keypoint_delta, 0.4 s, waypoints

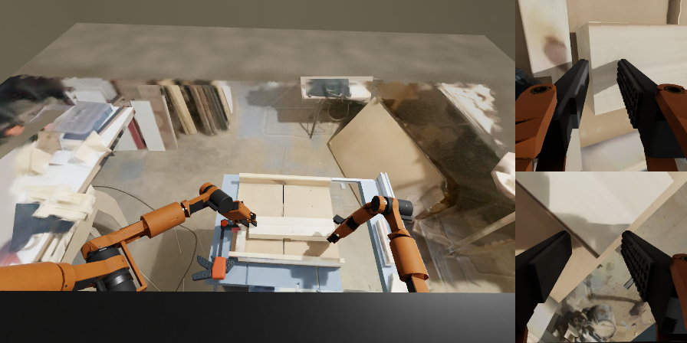R 311 932 402, -12 98 13, 74 0 67, 44. L -23 918 447, 39 92 12, 92 -38 -9, 25. Base. Camera 987, 0 79 62, 100 0 0

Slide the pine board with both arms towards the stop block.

R497499510505501505499500498 L504498510496501501504498500 B500500501
